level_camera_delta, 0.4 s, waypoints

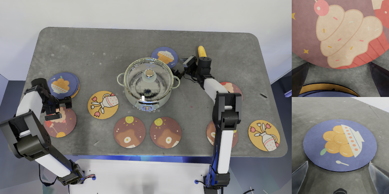R 206 916 588, -65 45 62, 69 1 72, 88. L -412 932 329, -2 99 10, -98 0 -20, 88. Camera 944, 3 92 39, 100 -3 0

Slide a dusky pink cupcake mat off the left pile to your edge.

R499495502502500501500 L532499449495489498500
